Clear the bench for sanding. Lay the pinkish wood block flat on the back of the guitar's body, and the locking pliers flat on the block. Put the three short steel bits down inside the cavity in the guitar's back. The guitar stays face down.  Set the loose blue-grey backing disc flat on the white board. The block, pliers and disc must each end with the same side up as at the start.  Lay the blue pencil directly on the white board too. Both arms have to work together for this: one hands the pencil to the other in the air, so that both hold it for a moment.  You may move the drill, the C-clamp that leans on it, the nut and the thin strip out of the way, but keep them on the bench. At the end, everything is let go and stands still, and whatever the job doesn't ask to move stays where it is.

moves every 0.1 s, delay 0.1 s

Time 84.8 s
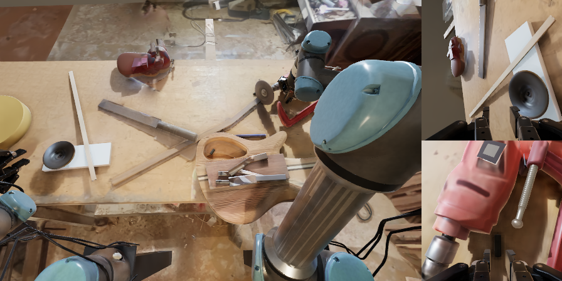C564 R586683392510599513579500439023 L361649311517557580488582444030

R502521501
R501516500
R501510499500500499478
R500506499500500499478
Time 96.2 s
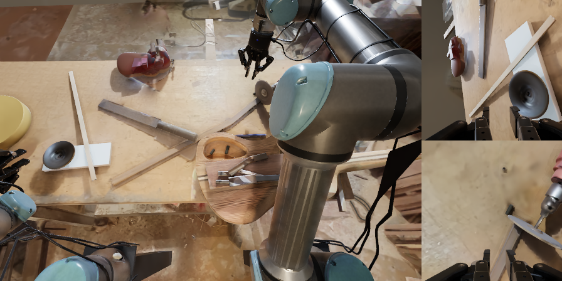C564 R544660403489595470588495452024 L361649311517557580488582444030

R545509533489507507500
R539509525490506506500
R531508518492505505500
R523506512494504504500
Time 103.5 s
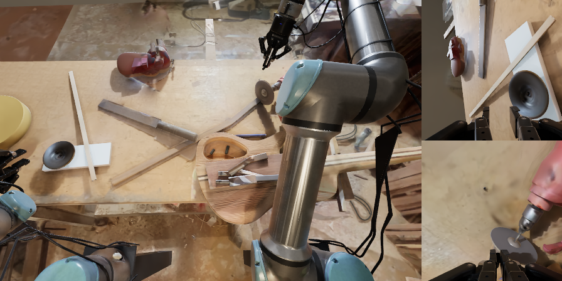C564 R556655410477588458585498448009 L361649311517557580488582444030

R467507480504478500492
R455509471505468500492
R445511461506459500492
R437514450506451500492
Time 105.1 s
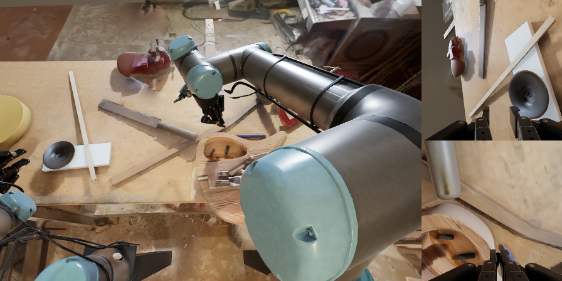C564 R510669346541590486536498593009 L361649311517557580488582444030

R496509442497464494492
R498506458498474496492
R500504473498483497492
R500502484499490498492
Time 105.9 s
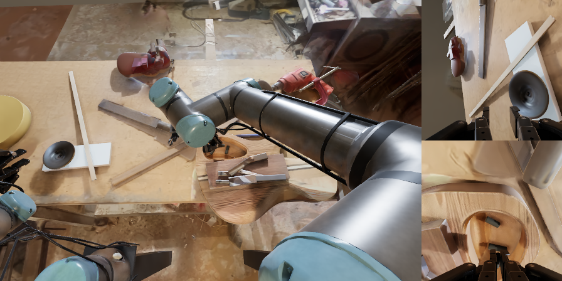C564 R510671331548588498504500600009 L361649311517557580488582444030

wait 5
R501507500
R501512500
R501518500
R501517500
R501519500
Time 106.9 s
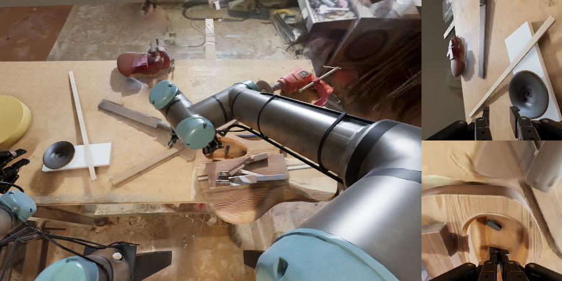C564 R509674331548588498504500600009 L361649311517557580488582444030

R500520500
R500522501
R500519501
R500514500
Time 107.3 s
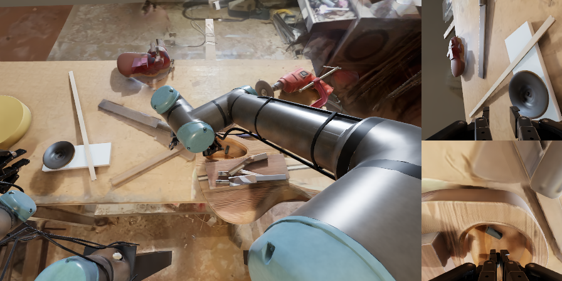C564 R509679331548588498504500600009 L361649311517557580488582444030

R501509500
R501505500500500500514
R501503500500500500514
R501502500500500500514
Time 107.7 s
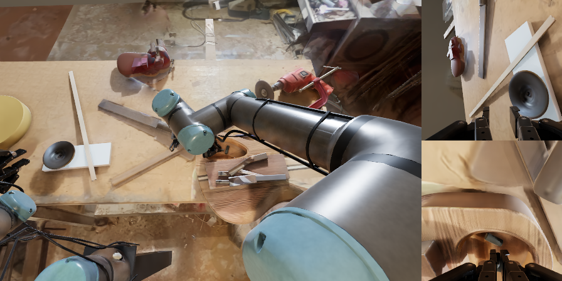C564 R509681331548588498504500600013 L361649311517557580488582444030

R501501500500500500514
hold
hold
hold
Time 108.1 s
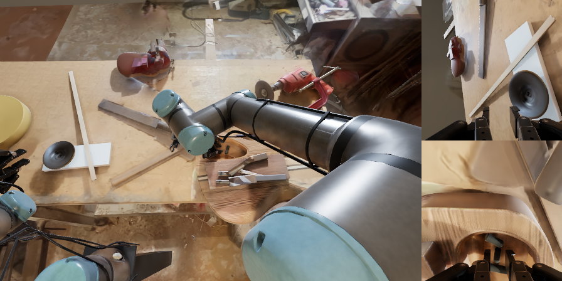C564 R510681331548588498504500600022 L361649311517557580488582444030

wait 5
R500485501
R500472501
R505452504
R509436506
R514430509
R518428511
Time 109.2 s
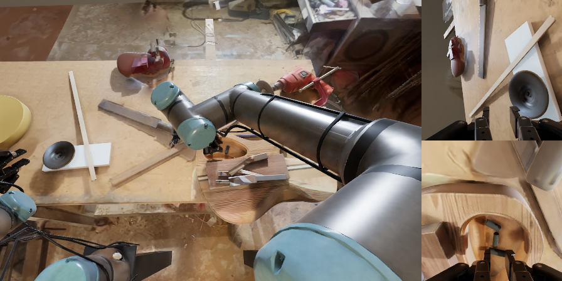C564 R511670332548588498504500600022 L361649311517557580488582444030

R515445509
R511462506
R506478504
R503488502
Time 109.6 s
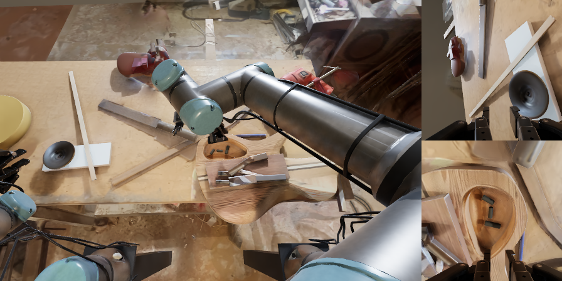C564 R515657333548588498504500600022 L361649311517557580488582444030

R501495501
hold
R499502500
R498504500
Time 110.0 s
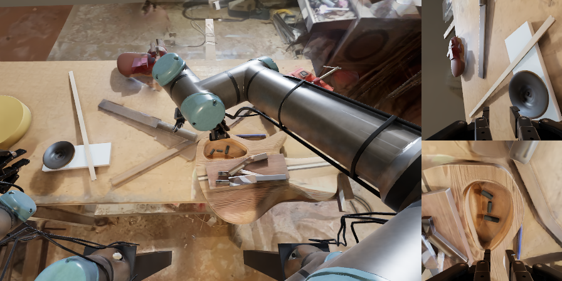C564 R515655334548588498504500600022 L361649311517557580488582444030

R498504500
R498504500
R499504499
R499503499
R500502499
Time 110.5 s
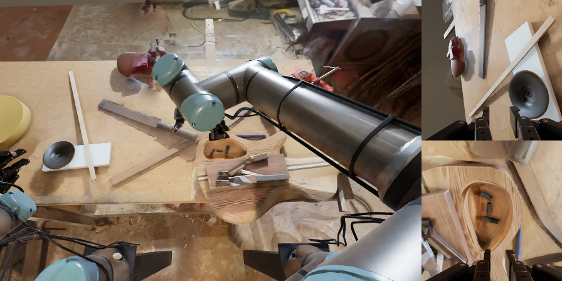C564 R515656334548588498504500600022 L361649311517557580488582444030

hold
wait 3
R501499500501501500500
R502500500501503500500
R503501501503506501500
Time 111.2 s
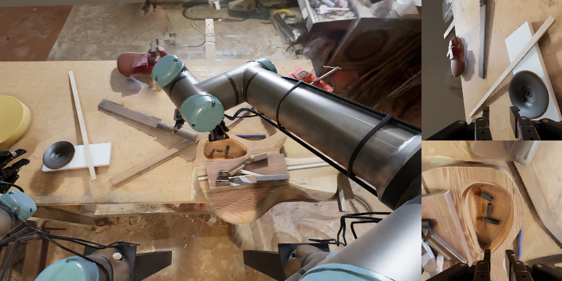C564 R515656334548588498504500600022 L361649311517557580488582444030

R504502502504510502500
R506504503506515503500
R507506504507520504500
R509508505509525504500
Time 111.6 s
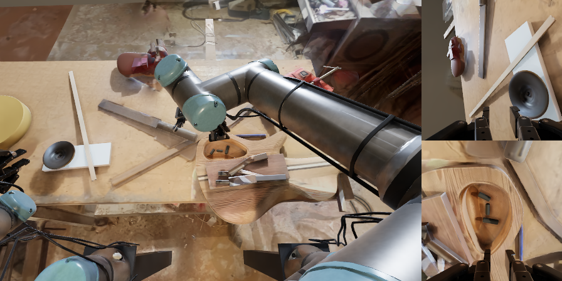C564 R516657334547588497513497599022 L361649311517557580488582444030

R511509506510529504500
R512510507512533505500
R513511508513537505500
R514512509513540505500
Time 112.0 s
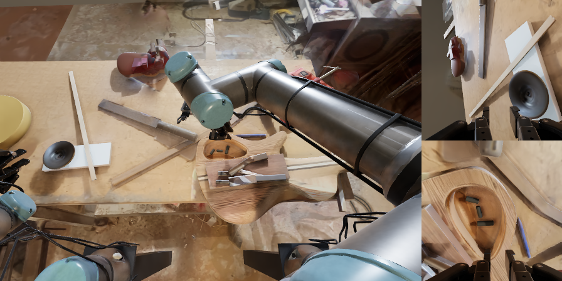C564 R519660336541591493541488590022 L361649311517557580488582444030

R515512510514543506500
R516513510514546506500
R517513510514549506500
R518513511514552505500
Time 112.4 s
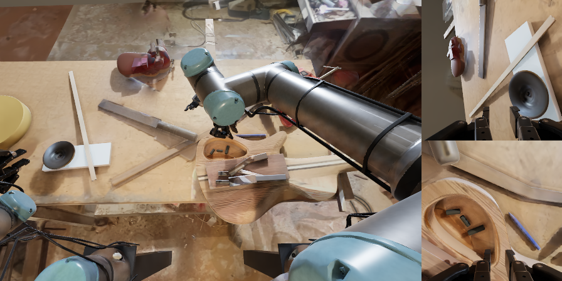C564 R523663338534594489572482567022 L361649311517557580488582444030

R518513511513554505500
R518513512513555505500
R519513512513557505500
R519512512512557505500
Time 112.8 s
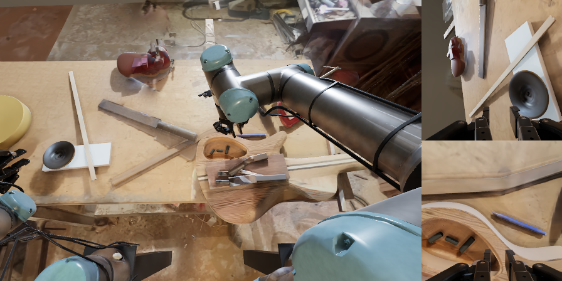C564 R526666340525596487592480532022 L361649311517557580488582444030

R519512513511558505500
R519511513510558505500
R519510513509558504500
R519509513508558504500
